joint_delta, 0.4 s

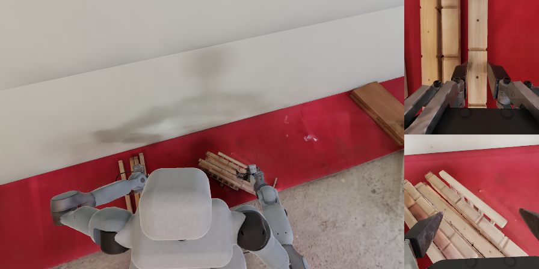R joints -96 54 38 105 27 -20 -14, 404 -336 185, 75 21 -62, 27 -96 0, 101. L joints 33 -36 50 -93 -105 6 -47, 394 290 46, 36 9 -93, 24 -97 0, 24. Camera -93 -44 1509, 48 -3 -88, -3 -100 2

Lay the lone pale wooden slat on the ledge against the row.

L515477496542515497520512
